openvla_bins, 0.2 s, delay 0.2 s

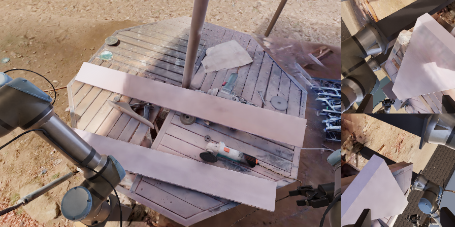R 529 369 822, -93 28 25, -25 2 -97, 88. L -589 69 970, 73 68 7, 7 -18 98, 87. Camera 1010, 0 -50 -87

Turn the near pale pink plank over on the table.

134 139 145 103 121 162 255 116 145 149 90 121 101 254
